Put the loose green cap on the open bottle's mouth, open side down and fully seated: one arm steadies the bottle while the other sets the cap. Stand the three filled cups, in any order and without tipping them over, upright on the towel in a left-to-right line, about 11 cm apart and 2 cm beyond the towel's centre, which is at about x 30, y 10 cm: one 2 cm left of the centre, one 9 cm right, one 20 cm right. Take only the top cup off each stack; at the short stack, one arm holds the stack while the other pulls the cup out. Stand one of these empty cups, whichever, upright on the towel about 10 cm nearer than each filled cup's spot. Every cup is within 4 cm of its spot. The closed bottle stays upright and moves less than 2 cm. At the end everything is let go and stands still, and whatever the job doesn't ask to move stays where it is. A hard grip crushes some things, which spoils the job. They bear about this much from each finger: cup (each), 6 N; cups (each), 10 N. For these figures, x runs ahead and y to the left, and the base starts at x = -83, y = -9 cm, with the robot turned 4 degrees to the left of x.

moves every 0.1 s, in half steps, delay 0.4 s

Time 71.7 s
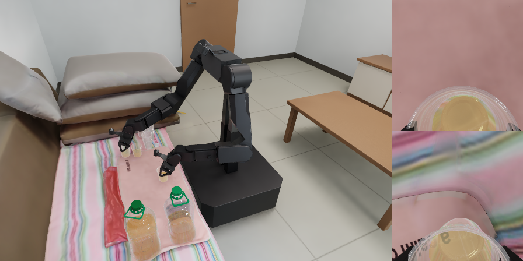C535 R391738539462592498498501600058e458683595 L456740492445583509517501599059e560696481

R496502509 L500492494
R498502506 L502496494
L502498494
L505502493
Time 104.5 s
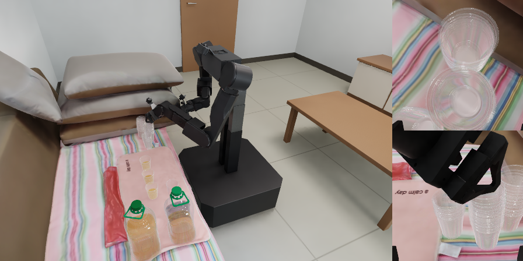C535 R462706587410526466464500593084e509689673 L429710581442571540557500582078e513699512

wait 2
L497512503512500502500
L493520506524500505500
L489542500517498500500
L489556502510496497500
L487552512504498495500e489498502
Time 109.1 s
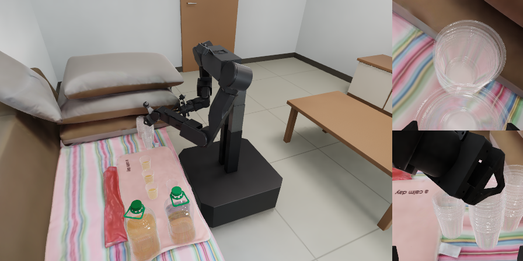C535 R462706587410526466464500593084e509689673 L423715585440564549556490582059e510697511

L505510493
L504508495
L503506497
L503504499
L502504501
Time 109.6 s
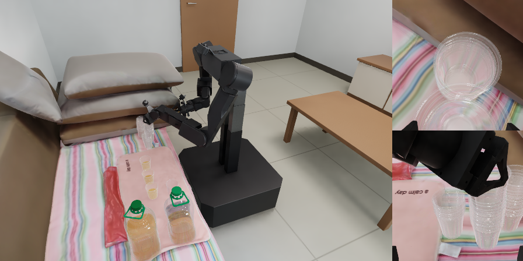C535 R462706587410526466464500593084e509689673 L422714586440563549556490582059e508696510

L501504498
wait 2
L501484496
L503464493
L502436488
L503420486
L507424460500494504500e496492466
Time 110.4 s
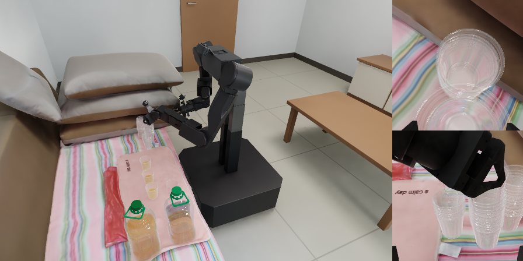C535 R462706587410526466464500593084e509689673 L422714585440564549556491582059e509696510

L517442438500490504500e512498456
L532478414497486503500
L539498406497482501500
L546522406498480499500
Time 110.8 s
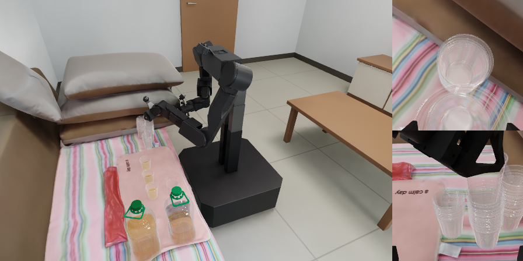C535 R462706587410526466464500593084e509689673 L425704583441565547556490583059e509696507

L546536406499478497500
L541546407497478497500
L540548410496480499500
L540550410496482499500
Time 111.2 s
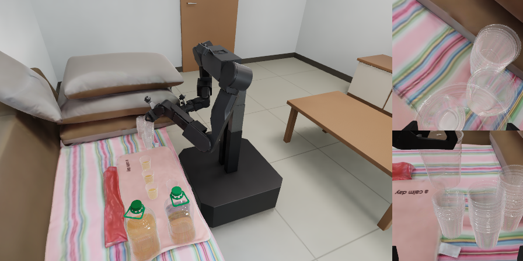C535 R462706587410526466464500593084e509689673 L431700566436565540547493588059e516696498

L541554408496480499500
L541556407495480496500
L543556409495480496500
L541554408497480497500e578496480
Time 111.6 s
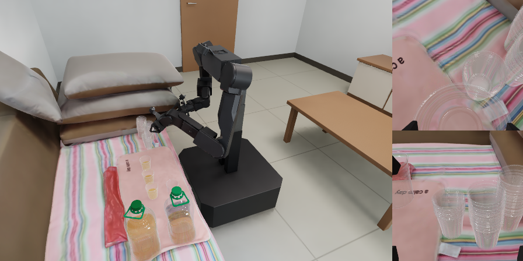C535 R462706587410526466464500593084e509689673 L439709549432567529535494594059e531698489

L543556409497478497500
L543558407498478495500
L544560405496480494500
L542558400494480493500
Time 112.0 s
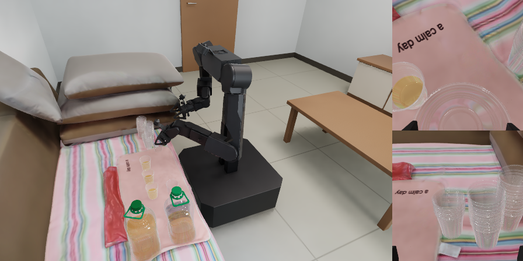C535 R462706587410526466464500593084e509689673 L446719531429568518522497598059e546697482

L544556405496480492500
L535550430498484493500
L527548444498488495500
L515548471499492497500
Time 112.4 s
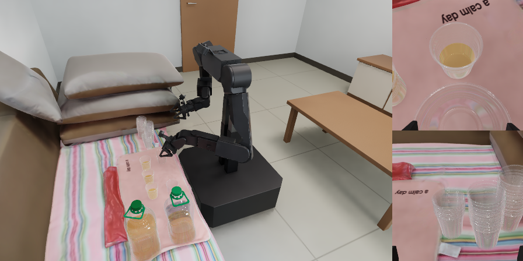C535 R462706587410526466464500593084e509689673 L454727514427568508509499600059e559694478

L513552483500496496500
L509548493
L506540496
L504526500
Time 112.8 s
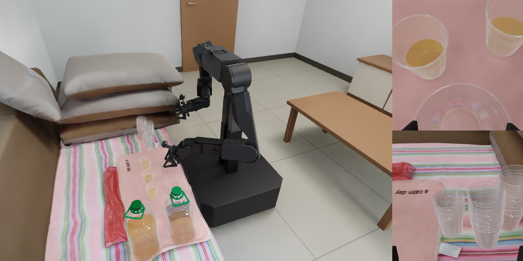C535 R462706587410526466464500593084e509689673 L459734502428569500501501600059e565692475

L503518503
L502512507503498497521
L502512507503498497521
L502510507503498499513
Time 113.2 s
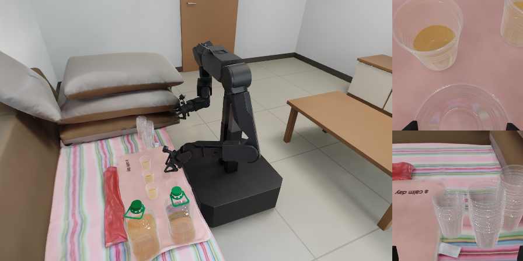C535 R462706587410526466464500593084e509689673 L460739499428570498499502600059e566691475

L502510505
L502510507
L502508507
L499506508
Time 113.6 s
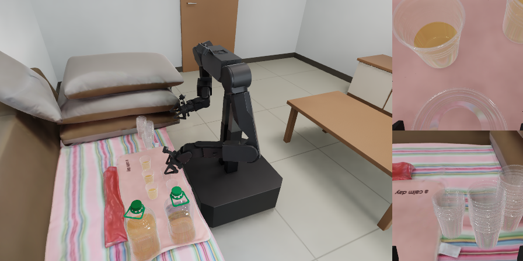C535 R462706587410526466464500593084e509689673 L460740499429570498499502600077e566691475

L511484506
L521464501
L523438513501504503500
L517424513498506506500
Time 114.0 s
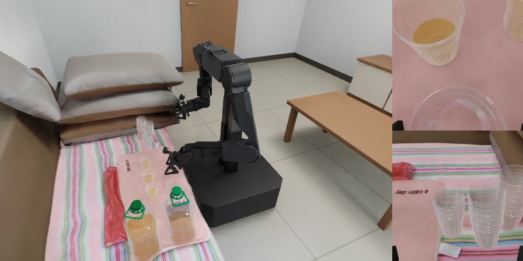C535 R462706587410526466464500593084e509689673 L460741499429571498499502600078e566692476

L486432537495514507500e490504498
L461450571496522505500e456520514
L436456598500524506500
L421450614501526509500
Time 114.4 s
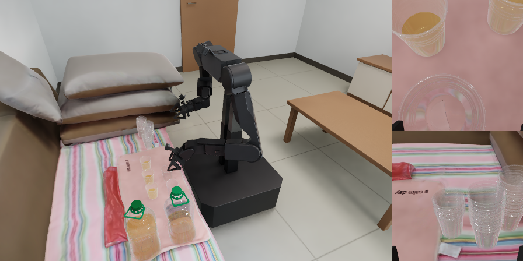C535 R462706587410526466464500593084e509689673 L464736503431572501500499600078e568692477

L425452609500528506500
L430458602498528506500
L430460600498526506500
L432462602499526504500
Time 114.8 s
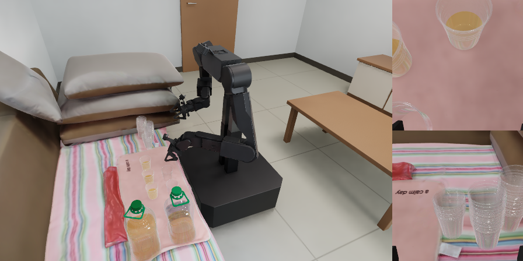C535 R462706587410526465464500593084e509689673 L459728517432573509512500599078e562694479

L432462602498526506500
L428462599496524505500e399504552
L431466598497524503500e400498556
L432466602499524504500
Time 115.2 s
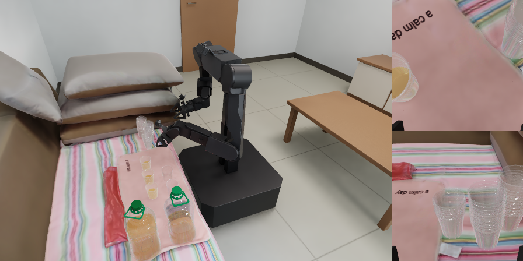C535 R462706587410526465464500593084e509689673 L447721539434572523531498595078e543698486

L432474601497526501500
L432482602497526501500
L433492599497524501500
L438498596498524499500
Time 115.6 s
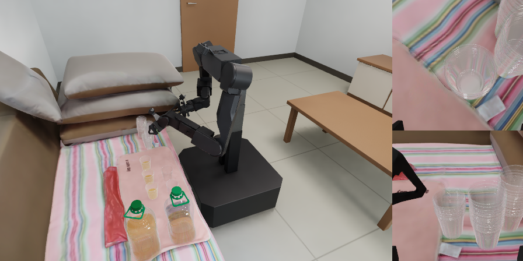C535 R462706587410526465464500593084e509689673 L435714560438571534548499588078e524699496

L451506569496518500500
L459508547496512500500
L478510518496506499500
L489506502e481486495
